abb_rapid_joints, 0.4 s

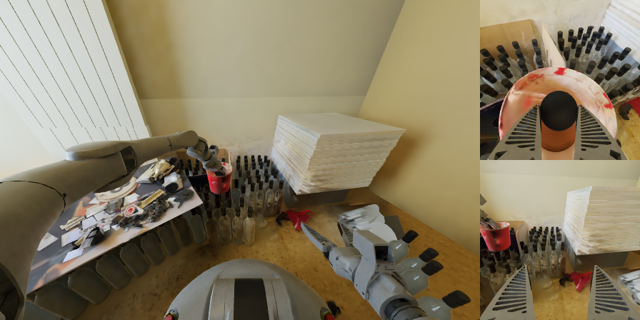R joints -128 4 8 -164 4 -16 6, 335 -261 165, 94 -1 -35, -1 -100 1, 119. L joints -31 35 88 -63 -101 45 20, 773 159 95, 58 -16 -80, -26 -97 1, 71. Base. Camera 35 27 601, 87 0 -49, 0 -100 0
T_ROB_R: MoveAbsJ [-128.5,4.1,7.8,-164.2,4.2,-15.8,5.9], vmax, fine, tool0;
T_ROB_R: g_MoveTo 118.9;
T_ROB_L: MoveAbsJ [-30.9,34.5,87.7,-63.1,-100.6,45.3,19.6], vmax, fine, tool0;
T_ROB_L: g_MoveTo 71.5;
Set_base [0.0,0.0,0.0];

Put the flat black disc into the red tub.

T_ROB_L: MoveAbsJ [-30.8,35.2,87.7,-64.1,-100.2,44.8,19.6], vmax, fine, tool0;
T_ROB_L: g_MoveTo 93.9;
